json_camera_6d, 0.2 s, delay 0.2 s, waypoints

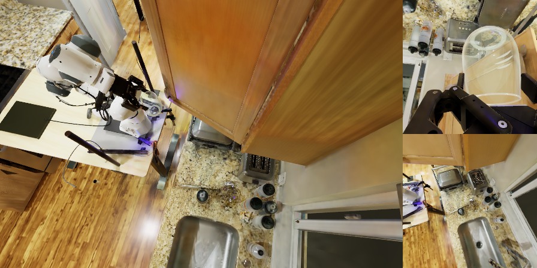R -226 -140 839, 69 33 64, 4 -91 42, 74. Camera 1355, 0 -40 -92
{"arm": {"position": [-0.226, -0.140, 0.839], "rotation": [-0.722, 0.261, 0.641, 0.044, -0.907, 0.419], "gripper": 0.074}}

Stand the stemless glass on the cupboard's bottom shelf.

{"arm": {"position": [-0.252, -0.225, 0.842], "rotation": [-0.765, 0.116, 0.634, 0.181, -0.906, 0.384], "gripper": 0.034}}
